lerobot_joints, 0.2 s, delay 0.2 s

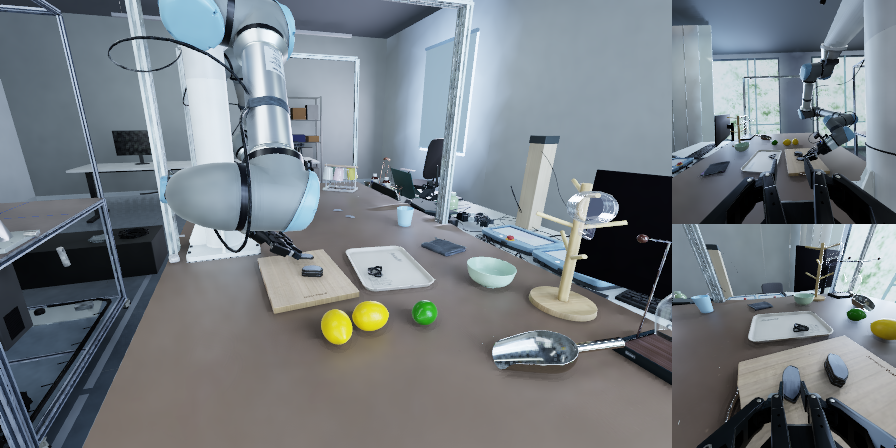R joints -13 -82 117 -121 35 140, 225 -291 52, 78 -24 -57, -30 -95 -1, 29. L joints -34 -108 -80 -224 -113 -24, 349 178 279, -1 -100 0, -100 1 0, 46. Camera 49 -1247 464, 29 91 -31, 95 -31 0
{"right_j1.pos": -13.0, "right_j2.pos": -82.4, "right_j3.pos": 116.8, "right_j4.pos": -120.6, "right_j5.pos": 35.3, "right_j6.pos": 140.2, "right_grip.pos": 33, "left_j1.pos": -34.3, "left_j2.pos": -107.9, "left_j3.pos": -79.7, "left_j4.pos": -223.6, "left_j5.pos": -112.7, "left_j6.pos": -24.3, "left_grip.pos": 52}

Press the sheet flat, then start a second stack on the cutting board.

{"right_j1.pos": -12.9, "right_j2.pos": -82.2, "right_j3.pos": 115.3, "right_j4.pos": -119.1, "right_j5.pos": 35.4, "right_j6.pos": 139.8, "right_grip.pos": 0, "left_j1.pos": -34.3, "left_j2.pos": -107.9, "left_j3.pos": -79.7, "left_j4.pos": -223.6, "left_j5.pos": -112.7, "left_j6.pos": -24.3, "left_grip.pos": 53}
